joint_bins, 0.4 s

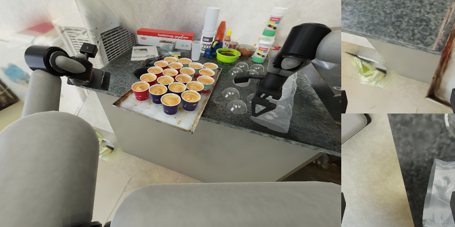R joints -69 72 -60 -124 16 74 -66, 428 -268 120, 1 0 -100, 84 -55 1, 89. L joints -10 37 24 -133 57 89 19, 546 342 151, 73 12 -67, -2 -98 -20, 89. Torso joints 557. Base. Camera 63 58 446, 71 -2 -70, -2 -100 1

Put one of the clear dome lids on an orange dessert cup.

128 128 128 128 128 128 128 252 128 128 128 128 128 128 128 252 128 144 126 130
